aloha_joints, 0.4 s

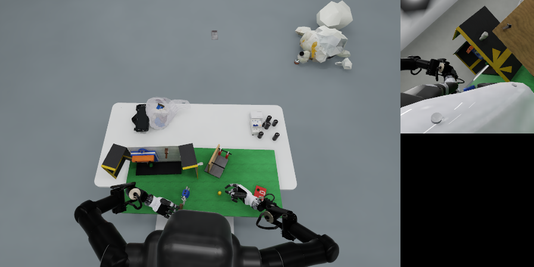R joints 23 -60 19 101 -10 3 5, 318 -151 153, 34 92 22, 71 -10 -69, 27, tips -56 113 185, -63 166 203, -63 120 151, -83 124 141, -103 129 132. L joints -46 35 5 -75 -23 -29 37, 220 81 120, -5 -97 24, -1 -24 -97, 29, tips 36 113 188, 38 179 198, 43 126 147, 64 131 139, 85 135 132. Camera 34 -18 1286, 47 1 -88, 4 -100 1
[-0.805, 0.606, 0.082, -1.310, -0.396, -0.512, 0.637, 0.32, 0.036, 0.113, 0.188, 0.038, 0.179, 0.198, 0.043, 0.126, 0.147, 0.064, 0.131, 0.139, 0.085, 0.135, 0.132, 0.396, -1.049, 0.324, 1.771, -0.171, 0.053, 0.092, 0.30, -0.056, 0.113, 0.185, -0.063, 0.166, 0.203, -0.063, 0.120, 0.151, -0.083, 0.124, 0.141, -0.103, 0.129, 0.132]

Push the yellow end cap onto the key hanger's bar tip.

[-0.805, 0.606, 0.082, -1.310, -0.396, -0.512, 0.637, 0.00, 0.036, 0.112, 0.188, 0.038, 0.178, 0.198, 0.043, 0.126, 0.146, 0.064, 0.131, 0.139, 0.085, 0.135, 0.132, 0.497, -1.045, 0.317, 1.750, -0.645, 0.042, 0.074, 0.36, -0.056, 0.114, 0.185, -0.063, 0.165, 0.203, -0.063, 0.120, 0.151, -0.083, 0.124, 0.141, -0.103, 0.129, 0.132]
